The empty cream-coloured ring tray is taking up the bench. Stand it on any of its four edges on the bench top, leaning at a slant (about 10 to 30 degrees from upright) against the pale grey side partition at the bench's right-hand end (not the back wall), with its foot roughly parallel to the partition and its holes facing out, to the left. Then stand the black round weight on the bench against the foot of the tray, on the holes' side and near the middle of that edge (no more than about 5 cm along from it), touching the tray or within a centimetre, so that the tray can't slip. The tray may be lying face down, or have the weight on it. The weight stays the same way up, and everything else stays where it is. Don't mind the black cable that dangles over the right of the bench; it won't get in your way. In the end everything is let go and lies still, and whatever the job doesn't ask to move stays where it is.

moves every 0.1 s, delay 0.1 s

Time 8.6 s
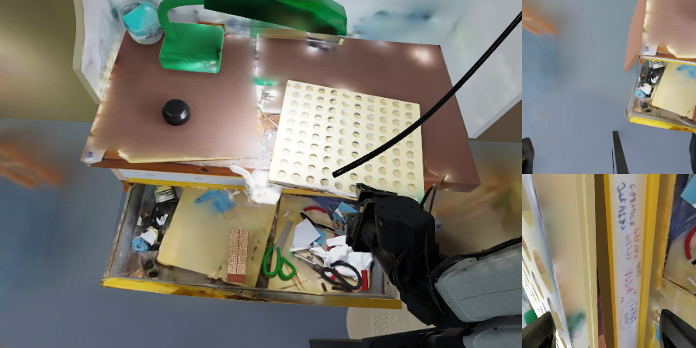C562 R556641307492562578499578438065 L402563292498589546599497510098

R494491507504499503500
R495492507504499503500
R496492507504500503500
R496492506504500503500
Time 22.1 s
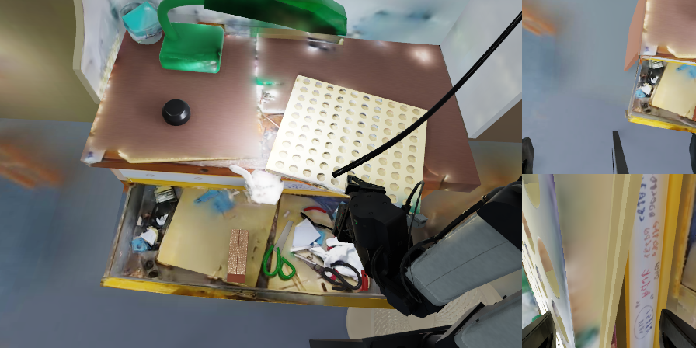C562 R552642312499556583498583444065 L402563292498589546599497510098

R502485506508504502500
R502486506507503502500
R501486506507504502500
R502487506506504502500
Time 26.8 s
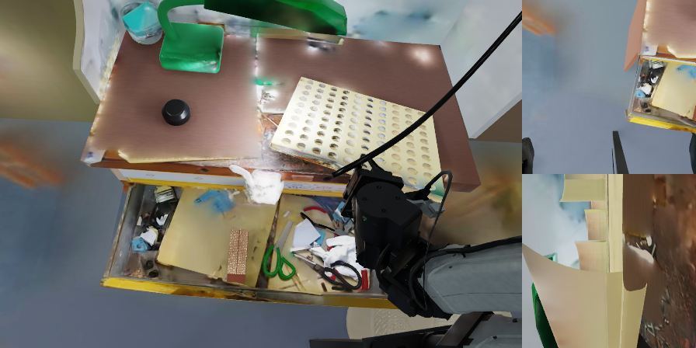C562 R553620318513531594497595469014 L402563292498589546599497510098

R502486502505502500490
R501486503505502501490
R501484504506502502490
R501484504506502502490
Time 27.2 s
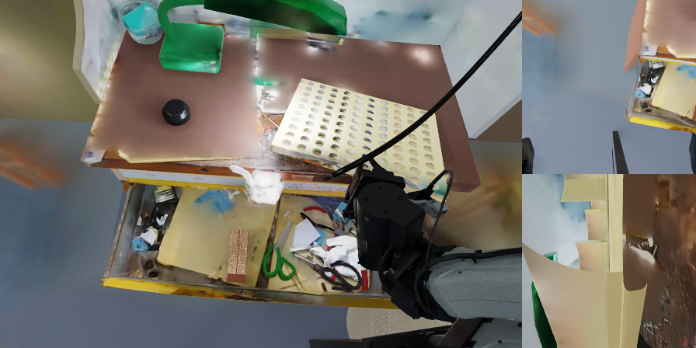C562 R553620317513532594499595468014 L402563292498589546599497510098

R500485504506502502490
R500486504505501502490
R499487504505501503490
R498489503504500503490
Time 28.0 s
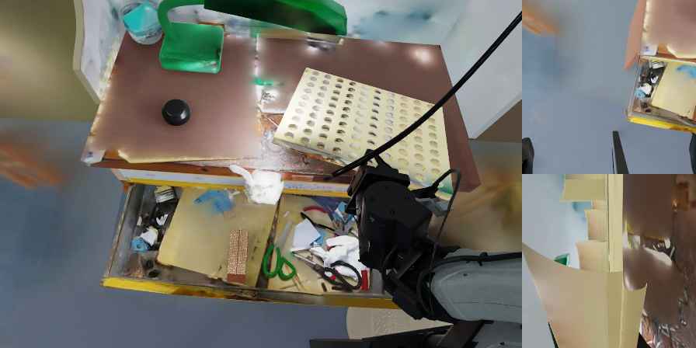C562 R554617318515527595498596473014 L402563292498589546599497510098

R498500501
R498500501
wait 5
R509494507499498492490
R518487515499496485490
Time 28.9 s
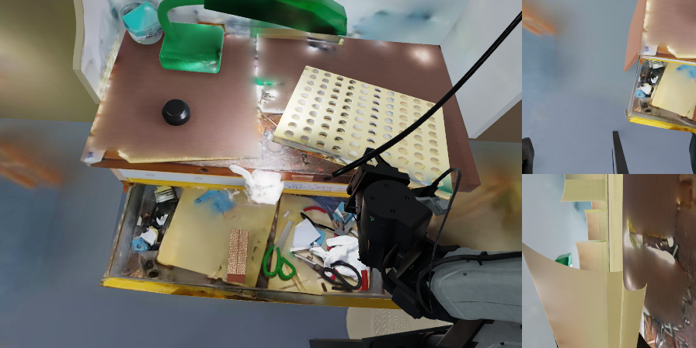C562 R554616319514527595498596473014 L402563292498589546599497510098

R524481520499493478490
R523478521500490474490
R517479520499487472490
R514480520498485471490
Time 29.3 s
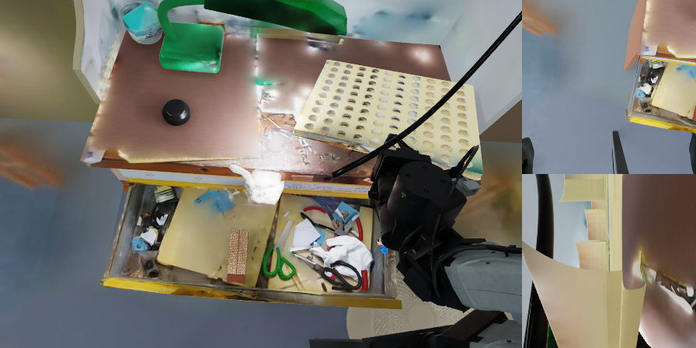C562 R565612324520525595514595472014 L402563292498589546599497510098

R513477521499484472490
R513476521499483472490
R513478519499483471490
R513480518498483471490
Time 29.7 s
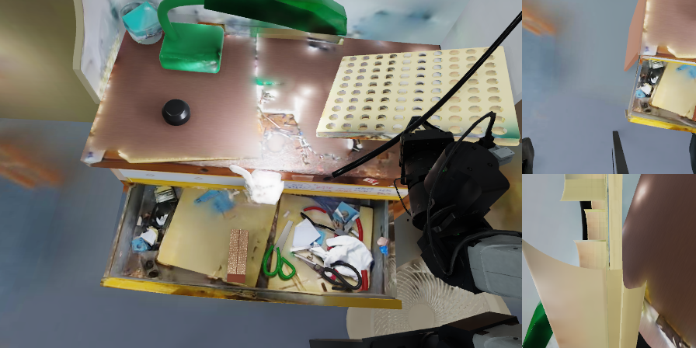C562 R576606330518523596540587471014 L402563292498589546599497510098

R516479516499484471490
R518476516500484471490
R520474515502485472490
R522472515503485472490
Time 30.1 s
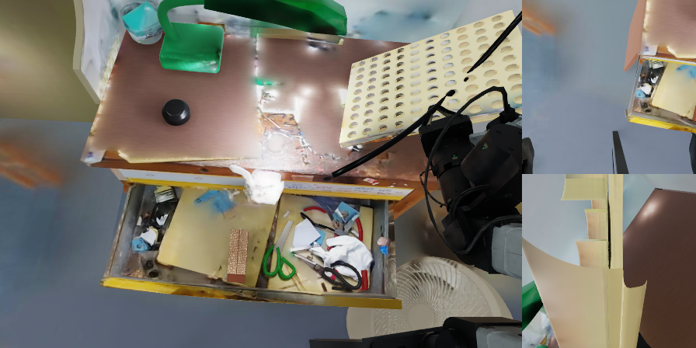C562 R585603335513524596564572473014 L402563292498589546599497510098

R524472514504486472490
R526473514503486471490
R529476513502487471490
R530479512502487472490
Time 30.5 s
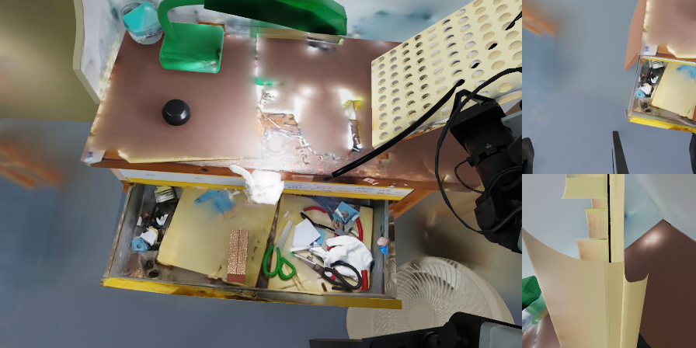C562 R597597339509521597582554481014 L402563292498589546599497510098

R519484508502490479490
R516488507502491482490
R515490505502492484490
R515491506502492486490
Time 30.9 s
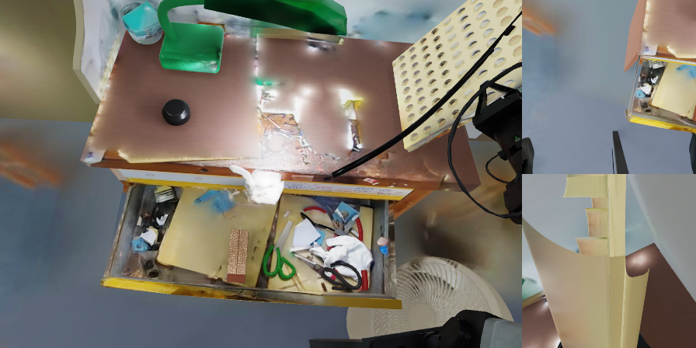C562 R606593342506521598592536486014 L402563292498589546599497510098

R511496504502493489490
R507499503502495493490
R504501502502495495490
R502498502503496497490
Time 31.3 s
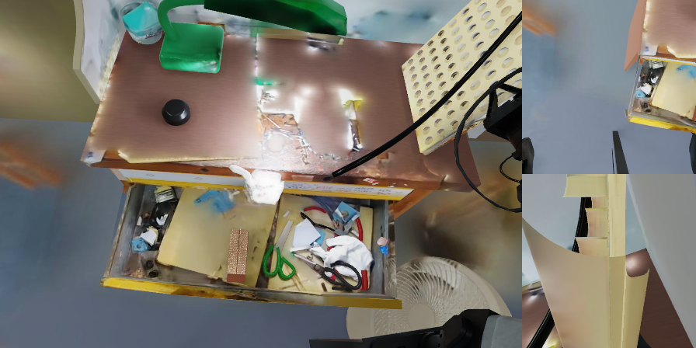C562 R611594342505521598596528490014 L402563292498589546599497510098

R502500502503497497490
R502502502502497498490
R502504501502497498490
R503505500501497499490
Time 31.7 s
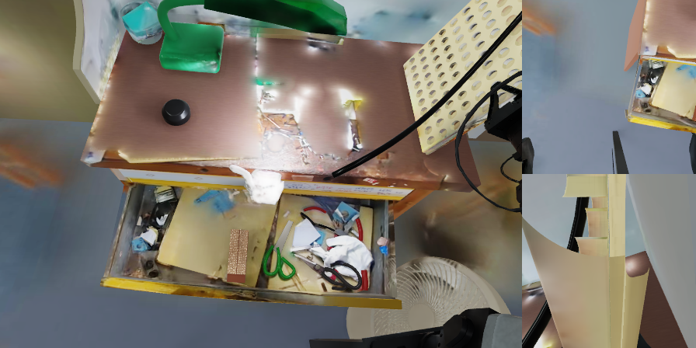C562 R612595343504519598596526491014 L402563292498589546599497510098

R502506500
R501505499
R500504499
R500504499
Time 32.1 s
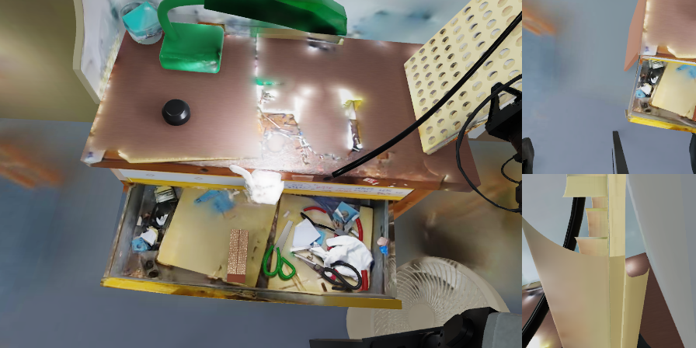C562 R613595343503518598596526492014 L402563292498589546599497510098

R500504499
R500504499
R499503499
R499503499
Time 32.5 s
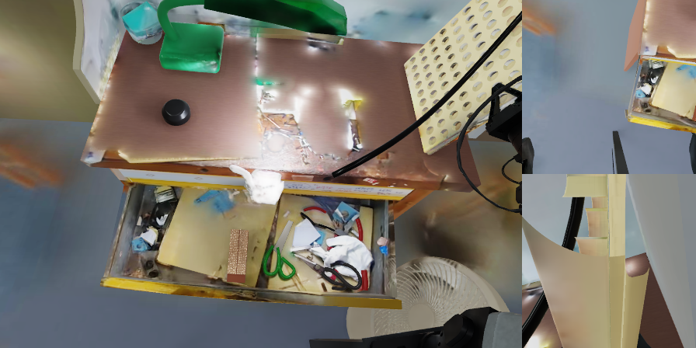C562 R613595343502518598596526493014 L402563292498589546599497510098

R499503499
R499503499
R499503500
R499503500
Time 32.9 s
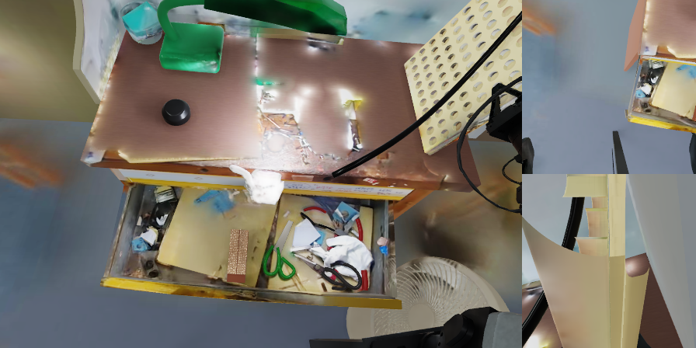C562 R613595343502518598597525493014 L402563292498589546599497510098

R499503500
R499503500
R499503500
R499502499
R500502499499500500514
R500502499499500500513
R501503499499500500527
R500504499498500501516
R500505492498500501516
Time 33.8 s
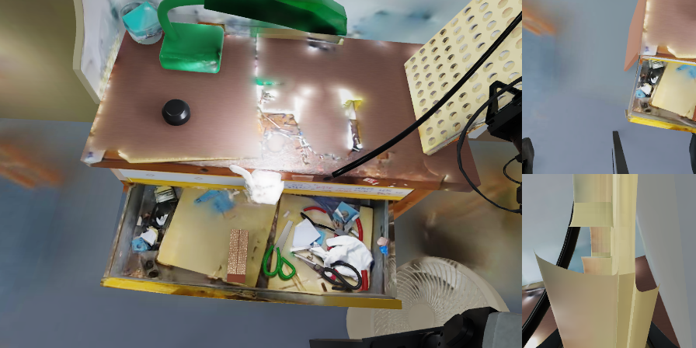C562 R614595343503516599597524493037 L402563292498589546599497510098

R499505485498500502509
R496504471498500502515
R490503459498499502511
R488503464498497502505
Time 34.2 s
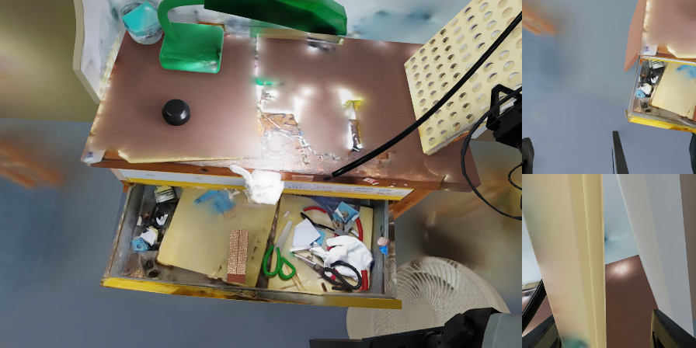C562 R615594338505516599597524491057 L402563292498589546599497510098

R475508475495495501538
R461517484491494502538
R453522485489494502520
R451524490487495501500
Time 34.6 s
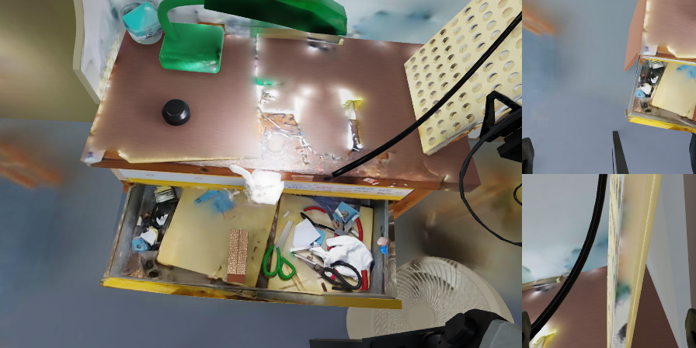C562 R609591331502514599598521495097 L402563292498589546599497510098

R456527494486497501500
R458531497485498501500
R460535499484499501500
R462535501484500500500
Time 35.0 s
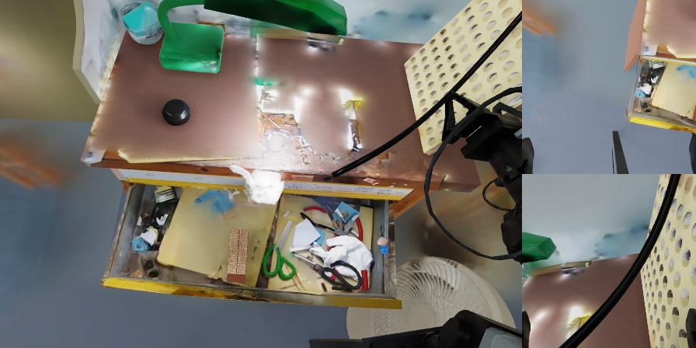C562 R592591332494518598598518503097 L402563292498589546599497510098

R463532502484500499500
R477526500487502499500
R478523502488503498500
R474520505489502498500
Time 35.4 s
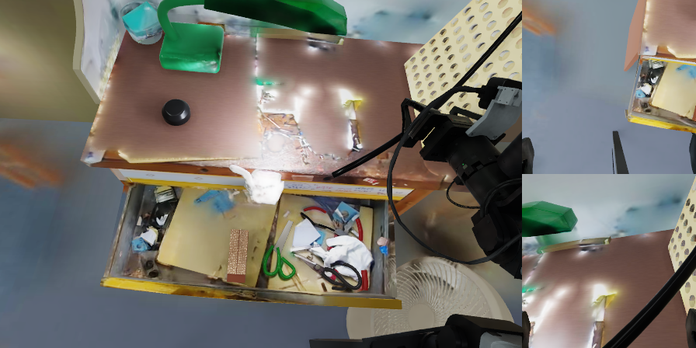C562 R579596333490527596598517505097 L402563292498589546599497510098

R464519507488500497500
R475516504490501498500
R478516503490503498500
R475517503490502498500
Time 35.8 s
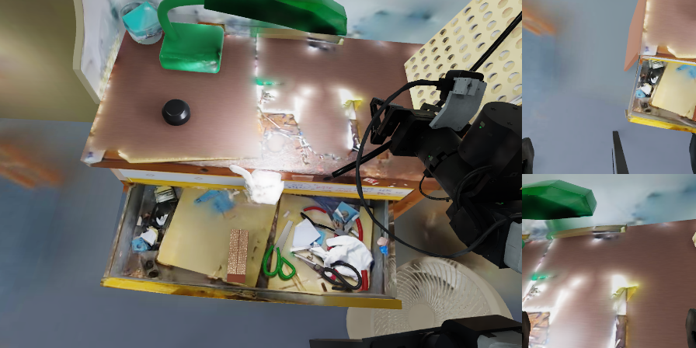C562 R568598336488533594599513508097 L402563292498589546599497510098

R465519504488501498500
R475516502490501498500
R477516501490502498500
R474518501490502497500
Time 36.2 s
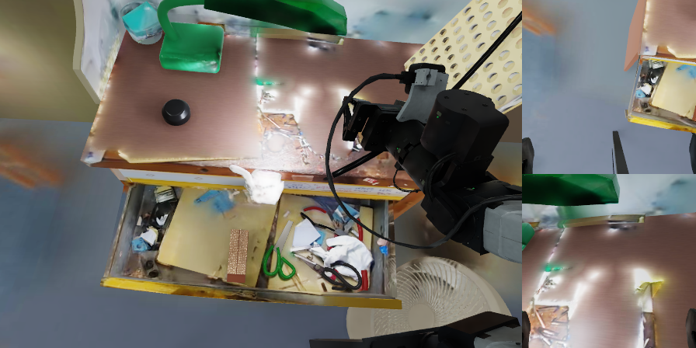C562 R557600338486538591599511511097 L402563292498589546599497510098

R465519503489501497500
R473517500490501497500
R477517500490502497500
R474517500490502496500
